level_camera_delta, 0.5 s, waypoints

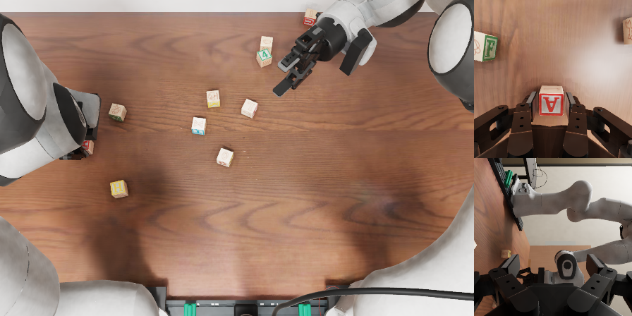R 93 661 398, -71 -1 -71, 0 -100 1, 85. L -342 853 341, 0 100 0, 1 0 -100, 35. Camera 883, 1 94 34, 100 -1 0

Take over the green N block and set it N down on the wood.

R500500500500500500499 L500459500500500500550
